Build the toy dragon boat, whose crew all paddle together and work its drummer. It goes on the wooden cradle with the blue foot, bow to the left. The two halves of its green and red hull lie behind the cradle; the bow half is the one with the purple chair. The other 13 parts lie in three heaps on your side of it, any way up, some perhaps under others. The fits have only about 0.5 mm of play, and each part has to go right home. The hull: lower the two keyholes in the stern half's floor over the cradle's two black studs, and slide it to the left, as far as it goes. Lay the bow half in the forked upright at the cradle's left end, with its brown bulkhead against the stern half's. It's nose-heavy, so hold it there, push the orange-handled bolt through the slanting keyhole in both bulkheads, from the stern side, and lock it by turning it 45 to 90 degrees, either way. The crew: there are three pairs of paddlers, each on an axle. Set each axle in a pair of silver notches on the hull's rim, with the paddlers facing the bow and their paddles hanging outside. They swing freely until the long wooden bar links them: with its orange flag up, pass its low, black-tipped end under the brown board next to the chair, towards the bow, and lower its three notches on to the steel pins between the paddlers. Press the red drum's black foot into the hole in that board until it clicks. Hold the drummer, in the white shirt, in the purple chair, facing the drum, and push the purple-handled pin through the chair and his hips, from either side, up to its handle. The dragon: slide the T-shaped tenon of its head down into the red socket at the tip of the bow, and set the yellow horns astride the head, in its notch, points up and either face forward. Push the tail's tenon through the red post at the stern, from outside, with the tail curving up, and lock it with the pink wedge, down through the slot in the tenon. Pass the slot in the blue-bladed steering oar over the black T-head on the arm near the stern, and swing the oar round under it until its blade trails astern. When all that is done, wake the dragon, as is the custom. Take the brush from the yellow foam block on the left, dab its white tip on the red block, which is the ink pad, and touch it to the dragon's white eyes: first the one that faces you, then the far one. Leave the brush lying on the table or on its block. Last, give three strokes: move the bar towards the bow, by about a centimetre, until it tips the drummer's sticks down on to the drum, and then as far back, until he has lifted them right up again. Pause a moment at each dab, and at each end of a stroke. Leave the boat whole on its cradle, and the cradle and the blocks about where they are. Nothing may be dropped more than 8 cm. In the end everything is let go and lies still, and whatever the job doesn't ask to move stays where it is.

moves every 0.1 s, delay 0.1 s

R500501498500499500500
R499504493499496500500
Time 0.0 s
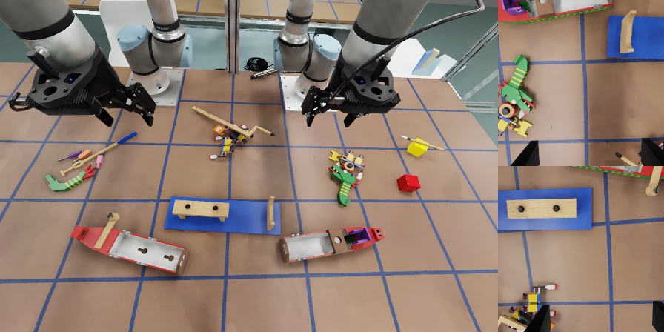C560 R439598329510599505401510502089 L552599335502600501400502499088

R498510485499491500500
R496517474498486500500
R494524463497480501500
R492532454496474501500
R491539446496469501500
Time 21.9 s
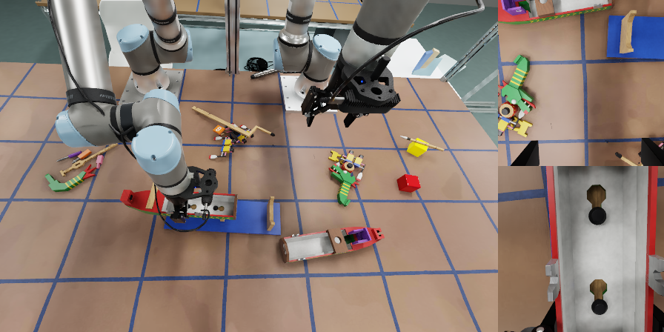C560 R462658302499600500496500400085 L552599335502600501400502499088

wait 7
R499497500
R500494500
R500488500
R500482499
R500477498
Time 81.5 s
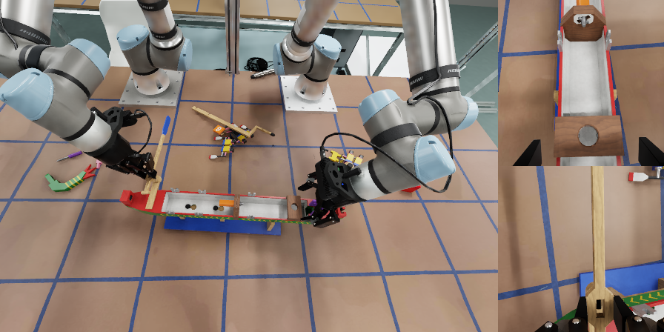C560 R436642319533594499594467496026 L542642299450587502504500600085

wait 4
R500500500
R500501500
hold
R500502500
R501503500
R501504501500500499490
R501504501
R501504501
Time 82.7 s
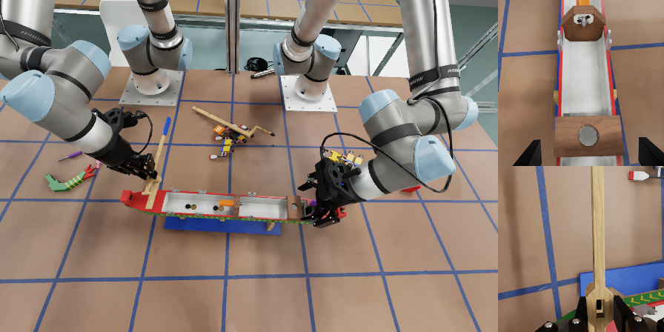C560 R436642319533594499594467496026 L542642299450587502504500600085

R501504501
R501504500
R501503501
R501503501
R501503501
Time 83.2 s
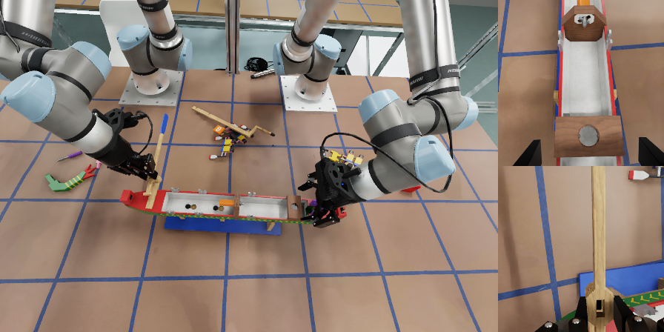C560 R436643318533594499594467496026 L542642299450587502504500600085

R501503501
R501502501
R501502501
R501502501
R501502501
R501502501
R501502501
R500502501
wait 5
R500501500498500500490
R501502500497501500490
R501502500495501500490
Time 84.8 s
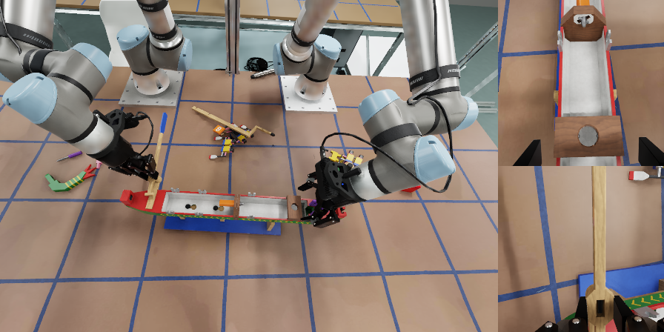C560 R437644319534594499594466497026 L542642299450587502504500600085

R501502499494502500490
R501501499495502500490
R501501499495502499490
R501501499495502499490
R501501499494502499490
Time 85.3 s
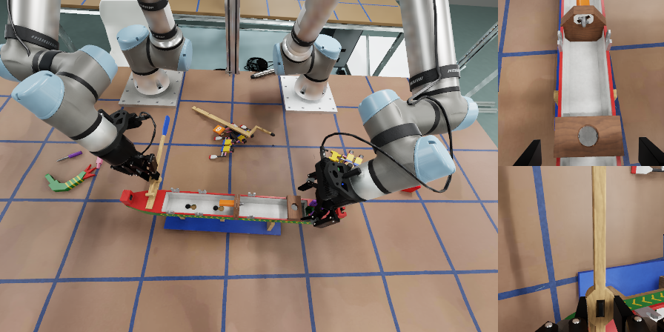C560 R437645319534594493594466497026 L542642299450587502504500600085

R501502499494502499490
R501501499495502500490
R501500499496502500490
hold
hold
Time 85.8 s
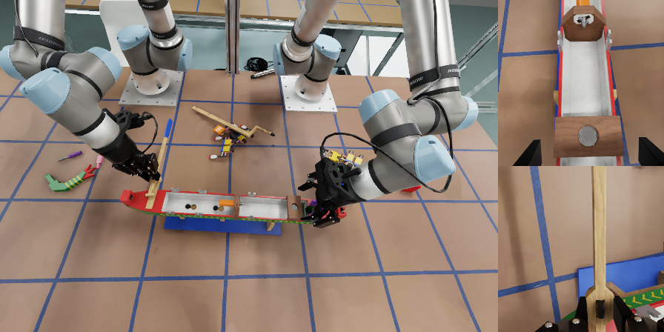C560 R437646318534593488594465497026 L542642299450587502504500600085

hold
hold
hold
hold
R501500501498492499490
R501500501495484499490
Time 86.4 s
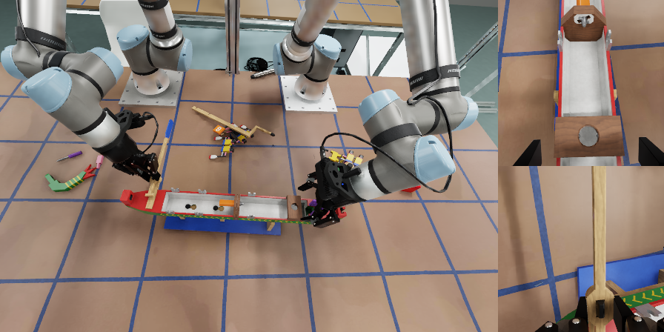C560 R437646318534593487594465497026 L542642299450587502504500600085

R501500501493477499490
R500501502491472500490
R500501501490470500490
R500500501489469500490
R501500500489468500490
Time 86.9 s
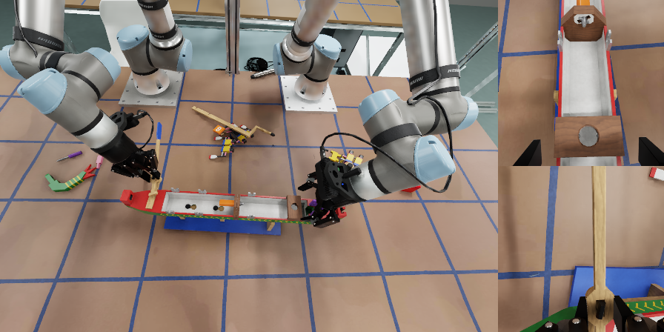C560 R437646319538592488591466524026 L542642299450587502504500600085

R501500500489468500490
R501500500489468500490
R501500500489468500490
R501500500489468500490
R501500500489468501490
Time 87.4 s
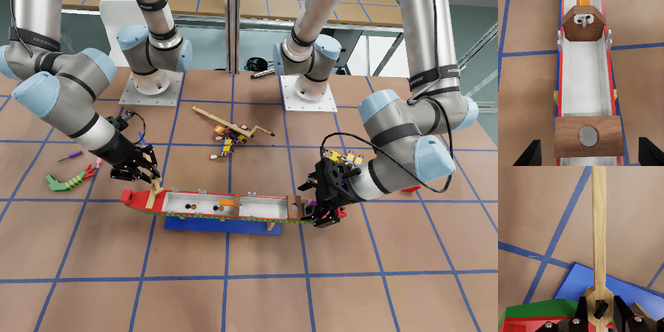C560 R438645319541591491577471556026 L542642299450587502504500600085

R501500500489468501490
R501500500490468501490
R501500501490468500490
R501500501490468500490
R501500501489468500490
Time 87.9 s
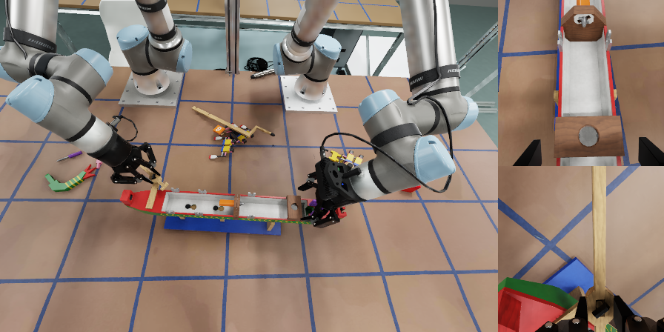C560 R438645319543590495554479581026 L542642299450587502504500600085

R501500501489468500490
R501500500489468500490
R501500500489468500490
R501500500489467500490
R501500500489467501490
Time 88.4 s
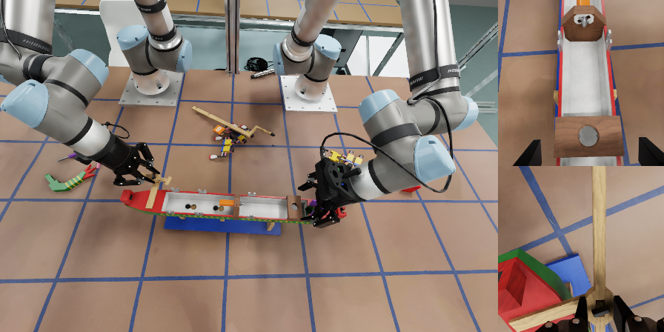C560 R438645319544590499524490597026 L542642299450587502504500600085

R501500501492475501490
R501500501495483501490
R501500500497490500490
R501500500499495500490
hold
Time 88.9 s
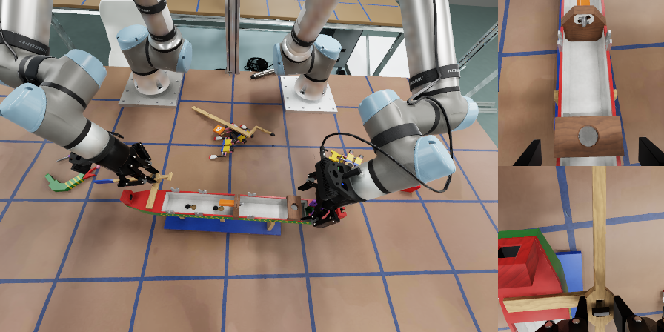C560 R438645319543590501504497600026 L542642299450587502504500600085

hold
hold
hold
R501500500500500500515
R501500500500500500515
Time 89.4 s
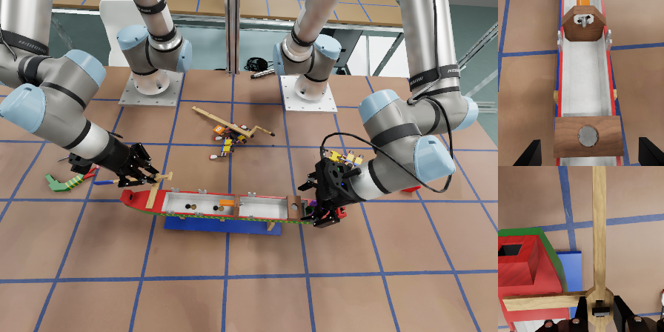C560 R438645319543590502503497600026 L542642299450587502504500600085

R501500500500500500515
R501500500500500500515
R501500500500500500514
hold
hold
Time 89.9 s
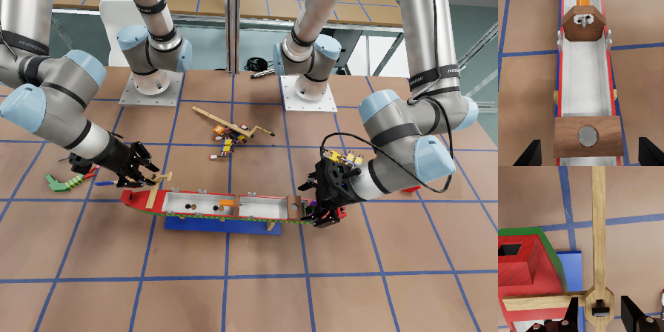C560 R438646319543590502503497600040 L542642299450587502504500600085

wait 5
R499497500
R498495500
R495490500
R493485500
R490481499
R491482499
R493486500
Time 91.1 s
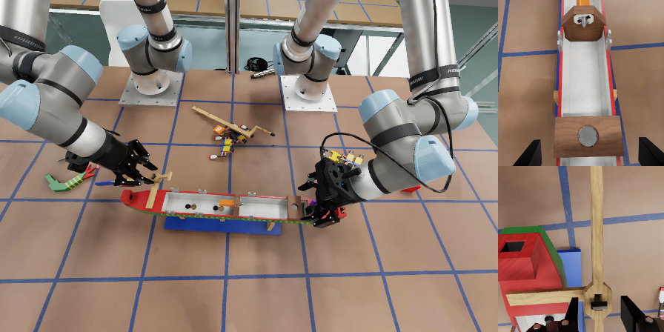C560 R437643319543590502503497600040 L542642299450587502504500600085

R495491500
R497494500
R498496500
R499497500
R499498500
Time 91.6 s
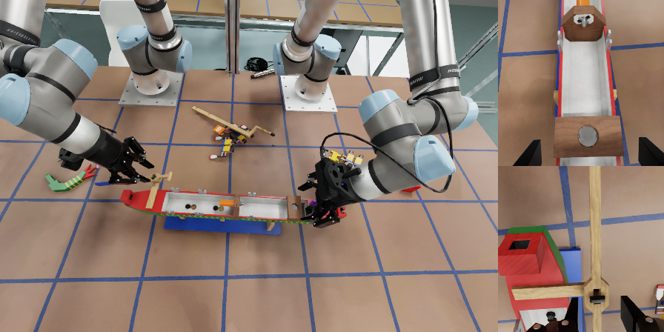C560 R436640319543590502503497600040 L542642299450587502504500600085

hold
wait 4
R499502500500501500500
R495503500501504501500
R489506500501508503500
R482509501502514506500
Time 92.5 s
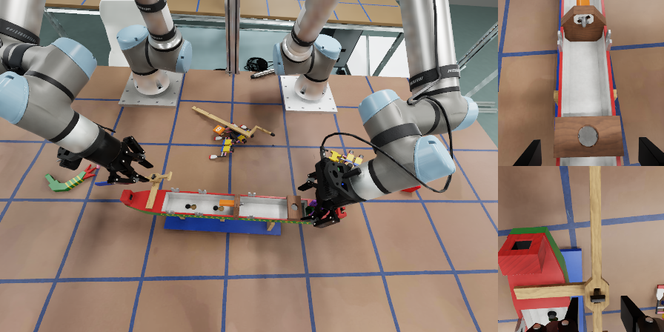C560 R435640319543590501504497600040 L542642299450587502504500600085

R474512501502520508500
R466515502501526510500
R459517503501531511500
R453517504500536512500
R448517506499541512500
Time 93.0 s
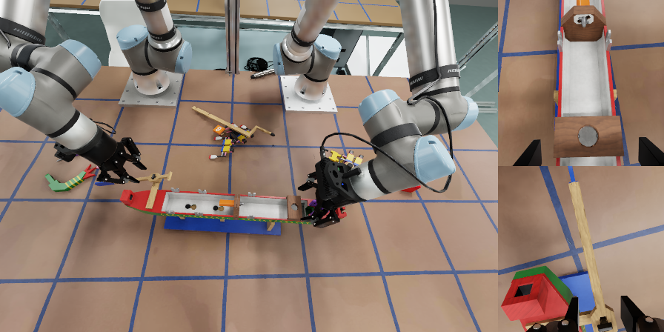C560 R425644320533594493529497596040 L542642299450587502504500600085

R445516508498545512500
R442514510497548512500
R440512512495551511500
R439509514493552510500
R440506516492552509500
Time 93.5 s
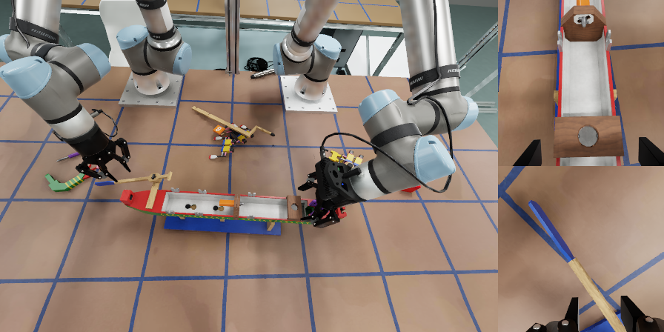C560 R410648322516597480566504575040 L542642299450587502504500600085

R442503519490551508500
R445500520489550507500
R449498521488547506500
R454496522487544504500
R459495521487539503500
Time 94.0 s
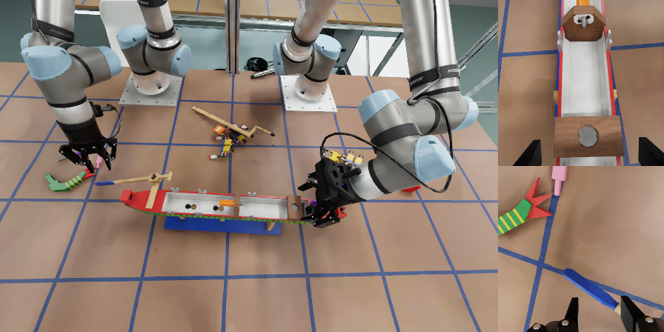C560 R393649327494595468594517531040 L542642299450587502504500600085

R465495519488533502500
R472495516490527502500
R480496512493519501500
R488498508496512501500
R493499505498507500500
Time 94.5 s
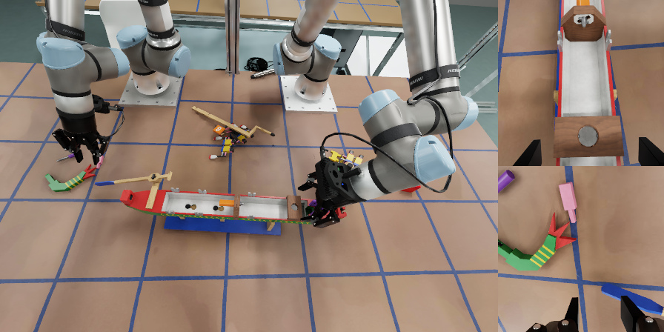C560 R382647332479590462598521495040 L542642299450587502504500600085

R497500503499504500500
R499500502
hold
R498502500499502500500
R494506497497505500500
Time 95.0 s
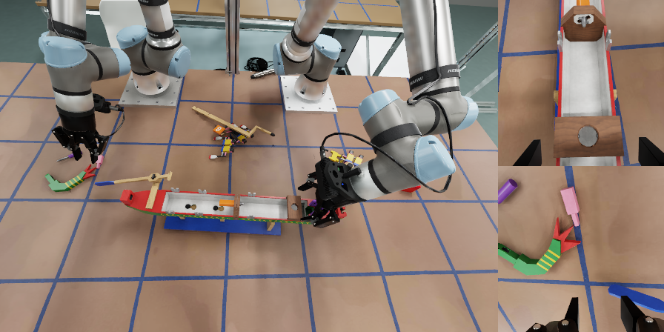C560 R381647333478590461597521491040 L542642299450587502504500600085

R487512492494510500500
R479520489491516500500
R471526487488522500500
R466530488485527500500
R463533490482530500500
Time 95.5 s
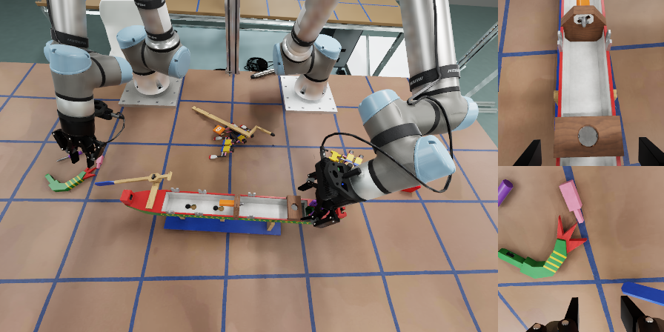C560 R376652330471586458595519475040 L542642299450587502504500600085

R463533494480532499500
R464532499478532499500
R467529504478531498500
R472525507479528498500
R477520509482524498500
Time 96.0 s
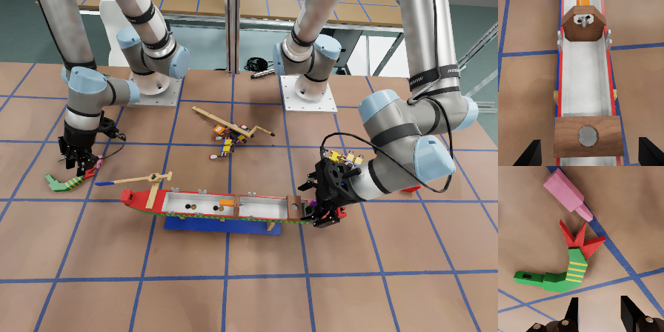C560 R365661329457576452581509442040 L542642299450587502504500600085

R484515508487518499500
R490510506491511499500
R494506504495506499500
R497504502498503500500
R499502501
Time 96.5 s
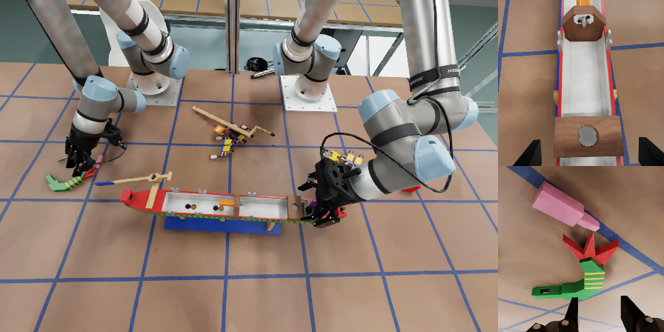C560 R361664331450571450571501430040 L542642299450587502504500600085

R500502500
hold
hold
hold
hold
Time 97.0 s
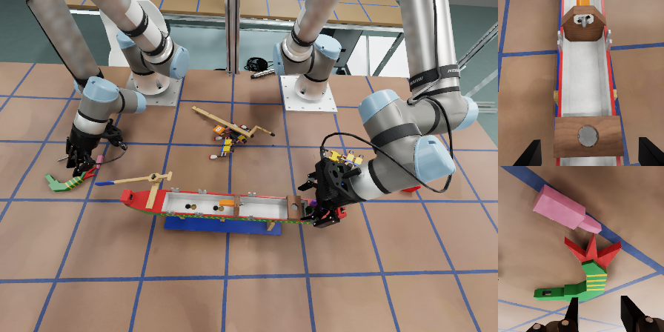C560 R361665331450571451571501430040 L542642299450587502504500600085

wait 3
R497504497
R494508494
R491512492
R488515490499500499500
R487516489
R487516489
R489515491
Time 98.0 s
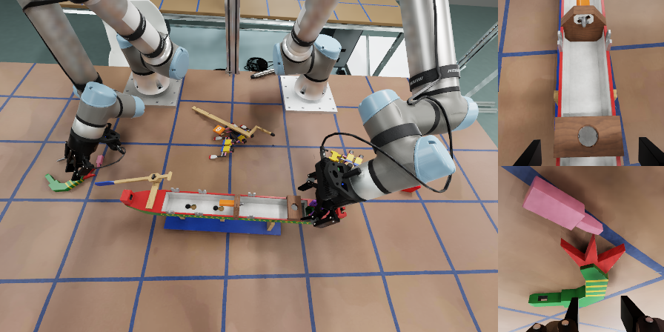C560 R359668329450571450571501430040 L542642299450587502504500600085

R490514491
R490513492
R491512492
R492511493
R493509494
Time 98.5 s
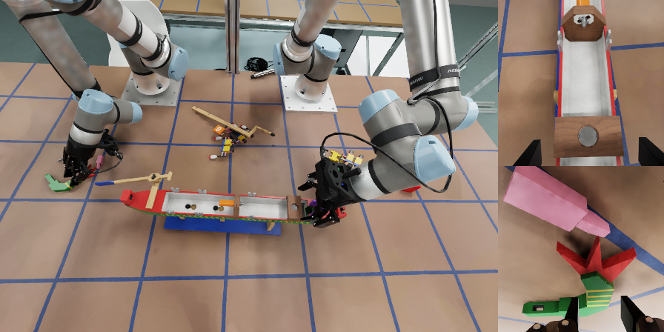C560 R356672326451571450571500430040 L542642299450587502504500600085

R494507495
R496505497
R497503498
R498502499499500500460
R499501500499500500460
